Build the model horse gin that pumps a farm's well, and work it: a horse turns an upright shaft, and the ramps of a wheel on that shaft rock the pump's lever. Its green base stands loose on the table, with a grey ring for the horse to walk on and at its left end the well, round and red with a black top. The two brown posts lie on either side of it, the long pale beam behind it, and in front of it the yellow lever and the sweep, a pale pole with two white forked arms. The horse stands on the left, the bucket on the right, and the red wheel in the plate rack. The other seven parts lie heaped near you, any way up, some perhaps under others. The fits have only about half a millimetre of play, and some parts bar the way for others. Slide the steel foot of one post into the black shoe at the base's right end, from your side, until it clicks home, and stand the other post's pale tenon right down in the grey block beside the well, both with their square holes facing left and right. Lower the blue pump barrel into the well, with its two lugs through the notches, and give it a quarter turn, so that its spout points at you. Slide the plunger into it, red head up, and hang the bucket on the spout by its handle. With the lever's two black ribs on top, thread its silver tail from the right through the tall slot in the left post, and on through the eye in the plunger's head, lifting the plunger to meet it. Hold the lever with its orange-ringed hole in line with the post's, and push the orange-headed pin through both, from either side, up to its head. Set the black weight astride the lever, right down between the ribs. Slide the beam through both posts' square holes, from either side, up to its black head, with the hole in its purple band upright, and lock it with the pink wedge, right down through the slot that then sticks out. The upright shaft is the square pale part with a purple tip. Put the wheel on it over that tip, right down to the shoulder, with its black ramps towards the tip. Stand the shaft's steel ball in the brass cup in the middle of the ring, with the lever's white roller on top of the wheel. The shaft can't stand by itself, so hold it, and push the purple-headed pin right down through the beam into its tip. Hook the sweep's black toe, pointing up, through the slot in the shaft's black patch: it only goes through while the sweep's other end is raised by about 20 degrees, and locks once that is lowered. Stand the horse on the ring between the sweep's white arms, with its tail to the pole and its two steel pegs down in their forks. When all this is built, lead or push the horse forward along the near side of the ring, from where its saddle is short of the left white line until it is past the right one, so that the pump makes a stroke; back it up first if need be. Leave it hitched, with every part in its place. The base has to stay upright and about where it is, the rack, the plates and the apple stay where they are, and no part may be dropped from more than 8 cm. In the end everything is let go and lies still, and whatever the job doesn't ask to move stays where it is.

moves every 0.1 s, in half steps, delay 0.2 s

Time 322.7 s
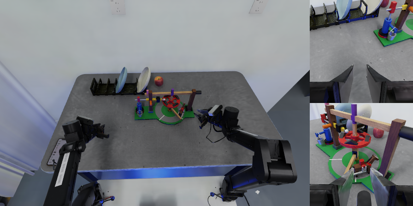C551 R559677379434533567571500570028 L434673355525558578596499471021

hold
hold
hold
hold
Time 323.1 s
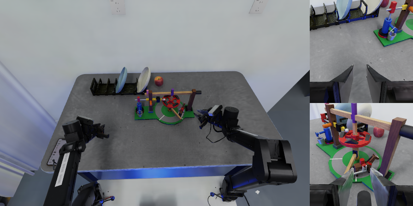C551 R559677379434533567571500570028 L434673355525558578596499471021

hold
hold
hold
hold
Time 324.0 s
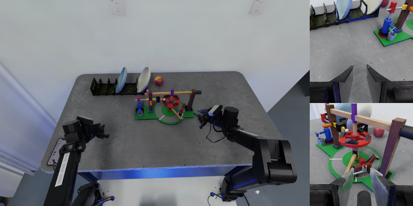C551 R559677379434533567571500570028 L434673355525558578596499471021

done
